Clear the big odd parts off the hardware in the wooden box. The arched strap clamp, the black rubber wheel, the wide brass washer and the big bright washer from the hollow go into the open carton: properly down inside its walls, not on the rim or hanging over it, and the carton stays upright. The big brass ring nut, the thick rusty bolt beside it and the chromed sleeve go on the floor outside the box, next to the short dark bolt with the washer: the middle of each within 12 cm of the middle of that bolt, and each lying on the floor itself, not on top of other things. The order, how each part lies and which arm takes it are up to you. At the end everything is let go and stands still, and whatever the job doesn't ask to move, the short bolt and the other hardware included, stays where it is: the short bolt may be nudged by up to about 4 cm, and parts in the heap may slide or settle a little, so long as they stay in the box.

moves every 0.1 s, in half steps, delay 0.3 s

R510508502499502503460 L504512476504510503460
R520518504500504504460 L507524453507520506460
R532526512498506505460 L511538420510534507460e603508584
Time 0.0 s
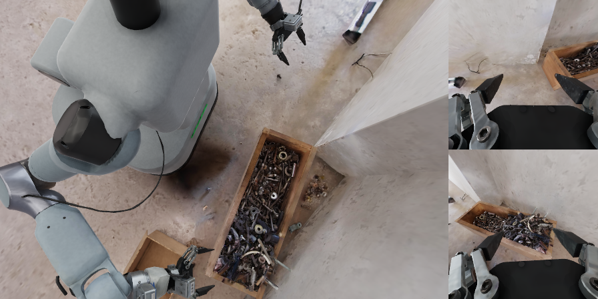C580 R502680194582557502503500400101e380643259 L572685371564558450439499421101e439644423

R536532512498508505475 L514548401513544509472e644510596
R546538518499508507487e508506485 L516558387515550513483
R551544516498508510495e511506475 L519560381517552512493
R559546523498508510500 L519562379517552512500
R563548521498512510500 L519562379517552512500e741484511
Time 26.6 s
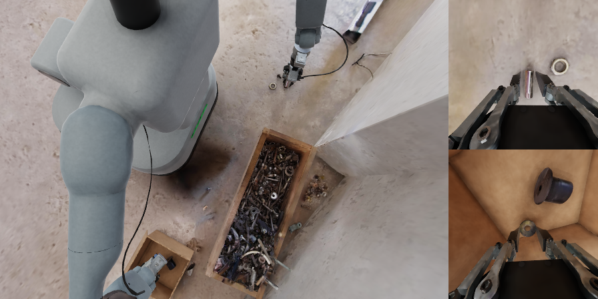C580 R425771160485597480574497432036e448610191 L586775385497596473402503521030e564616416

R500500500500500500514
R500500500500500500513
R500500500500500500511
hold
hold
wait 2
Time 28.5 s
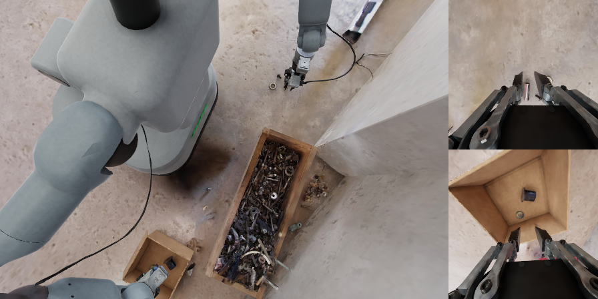C580 R441736162487598482570496429033e401594205 L582754367499597478402504519024e563602421

R637448516503506488500e551486467 L473444400
R633454520501504488500 L471444401502502499500
R630456523501506488500 L476444405
R634458528503506488500 L475444404502500499500
R637460529503506488500 L475446408504500498500
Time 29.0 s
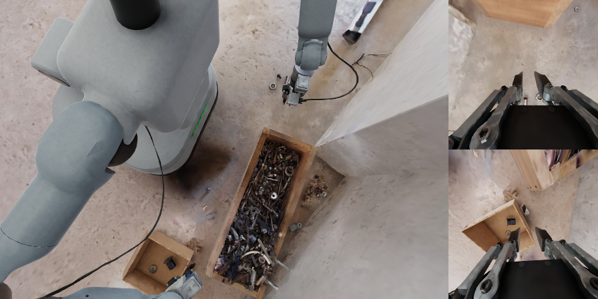C580 R474723166497599486563491423033e410593200 L576741343500598480402503519024e567599416

R632466533501506488500 L477444403501502497500
R631470536501506488500 L476444405501500497500
R627474540497506493500 L477444407504500498500e532452403
R576486522e596440484 L486464442e525444420
R574482516490502502500e631410497 L497466451
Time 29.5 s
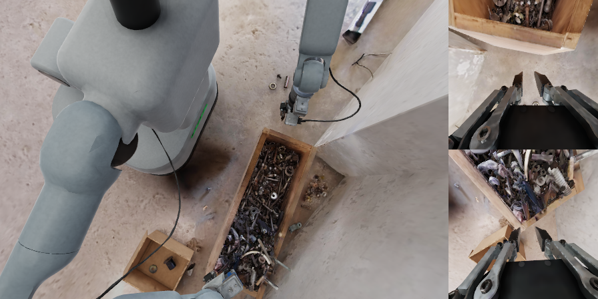C580 R507714175506599489556488418033e429589193 L570728320501599483402504517024e572596402

R598486536491506500500 L487468440505498497500
R623482546488502499500 L480456401503500496500e509438372
R613494553491504500500e664450539 L487488407505502496500e502466371
R611500559491504500500 L496522416506500495500
R611504559491504500500 L498564439
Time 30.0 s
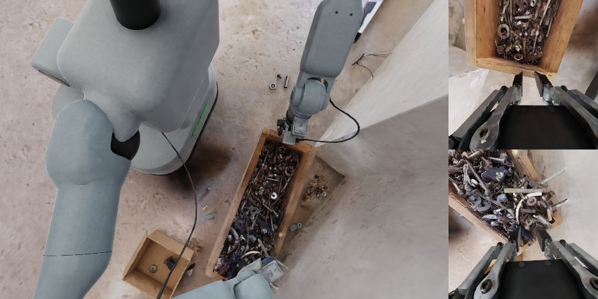C580 R534710187508599485551483416033e462575194 L563718300500599485401503517024e577589381

R614506564493504499500e640488574 L501590455
R618504564492504497500e634490585 L508598483e492550440
R616502559490504498500 L507592492e488542446
R614514555490506498500 L513574500
R619522557489508496500e613526615 L510562502
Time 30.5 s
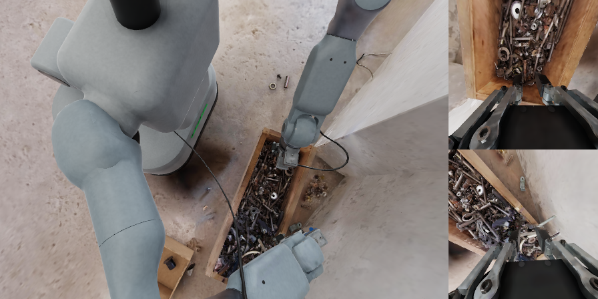C580 R563711205507598480546479414033e499570209 L561733284502599487402504517024e576595358

R587564526492504497500e587560587 L507542501
R557600489 L505528502
R517608466 L505514502
R513590476 L504506503
R512570479 L502502504
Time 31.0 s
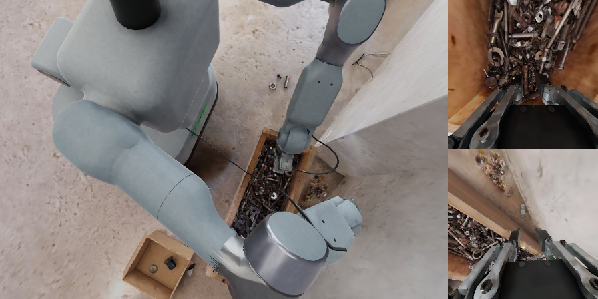C580 R586724216507596474542474413033e523580230 L562746283502599488402504517024e574603351

R509564481 L502502504
R508546485 L502502504e498490492
R507534486 Le498490490
R505516491 L503498501
R502504495
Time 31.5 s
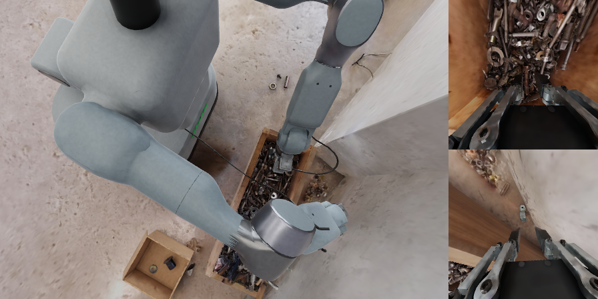C580 R588742212507596474542474413033e526598233 L562747284502599488401504517024e574604350

R503498496
R503498496
R503498496
R503498496
hold
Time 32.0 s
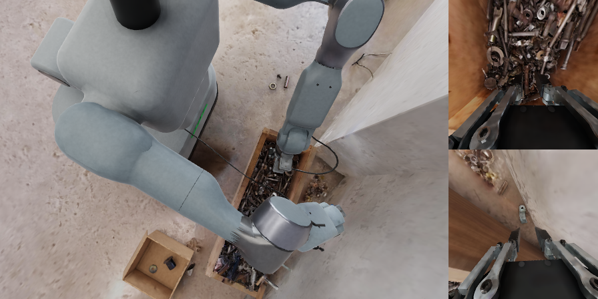C580 R588745212507596474542474413033e526602233 L563747284503599488402505517024e574603349

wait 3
R502504499
R501508497
R497514499
R494512501
R496512502
R497512499
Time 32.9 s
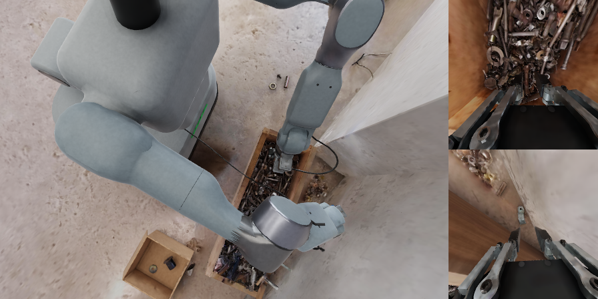C580 R589745211508596473542473413033e526602234 L563747284503599488402505517024e574603349

R496516500503500501500
R496512500
R497512499
R497512499
R496514500
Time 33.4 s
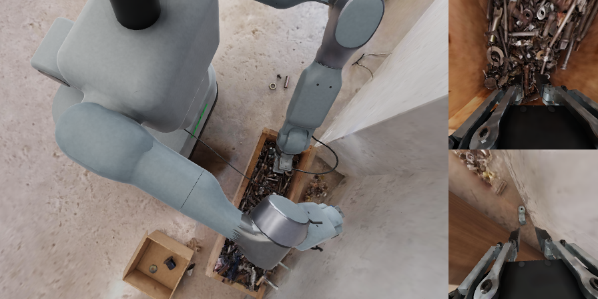C580 R589748210508596474542474413033e526605234 L563747284503599488402505517024e574603349

R496512500
R496512500
R496514500501500502500
R496514500
R497510499
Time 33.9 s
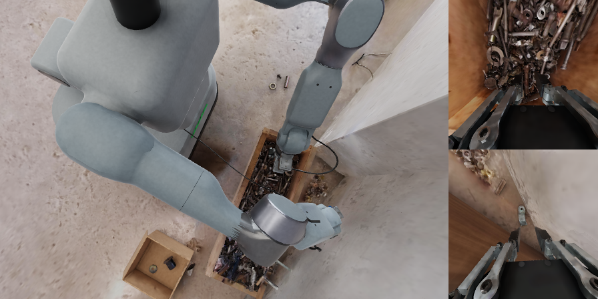C580 R589750210508596474542473413033e526607235 L563747284503599488402505517024e574603349

R497512499
R496514500
R494516501
R496510500501500502500
R497510499
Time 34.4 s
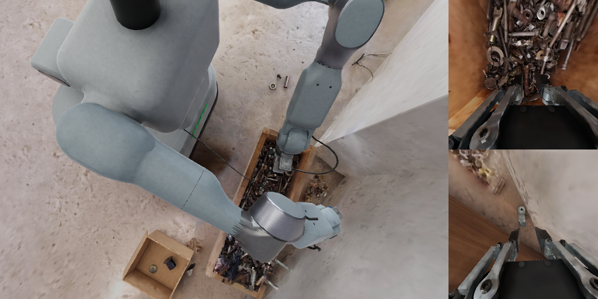C580 R589752209507596474542474413033e526610235 L563747284503599488402505517024e574603349

R497512499
R493516499
R494512501
R496512500
R497512499
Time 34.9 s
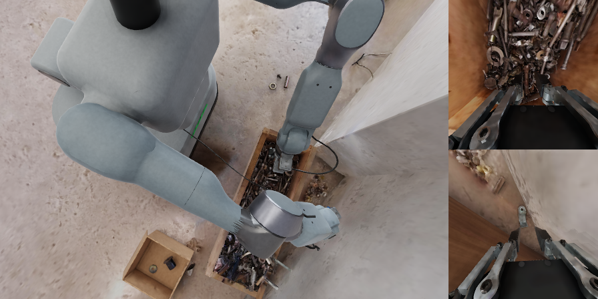C580 R589755209507596475542474413033e526613236 L563747284503599488402505517024e574603349

R496516500
R496512500
R496512500
R497512499
R496514500
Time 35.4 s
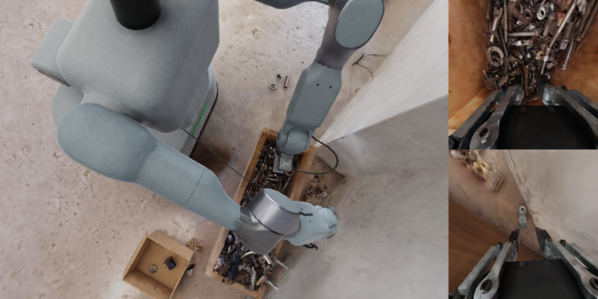C580 R589757209507596475542474413033e526615237 L563747284503599488402505517024e574603349

R496512500
R495512498
R496512500
R496514500
R496512500
